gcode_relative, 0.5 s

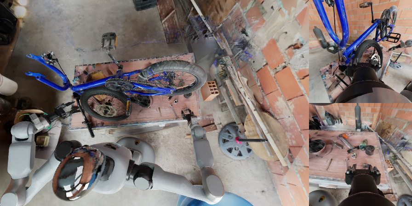R 519 -387 60, 66 32 -68, 45 -89 1, 54. L 257 359 335, 80 -44 -42, -48 -88 0, 49. Camera 165 -231 1269, 27 9 -96, 30 -96 -1

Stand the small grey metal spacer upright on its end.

T1 G91 G1 X-7.7 Y-16.8 Z-1.3 A0.0 B0.1 C-0.1 S54.8
T2 G91 G1 X0.0 Y0.0 Z0.0 A0.0 B0.0 C0.0 S50.3
